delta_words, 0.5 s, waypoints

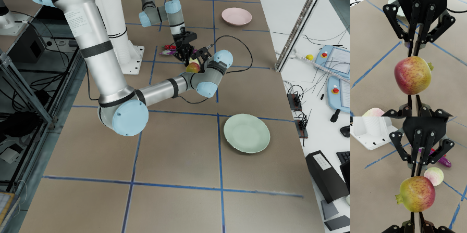R 136 867 885, -21 82 54, 80 -17 57, 12. L 75 866 970, 26 89 -36, -81 0 -59, 11. Camera 1001, 1 82 58, 100 -1 0

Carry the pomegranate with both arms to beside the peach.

R right 1 down 38 away 2 tipaway 0 open 1 L right 5 down 35 near 3 tipnear 1 open 1
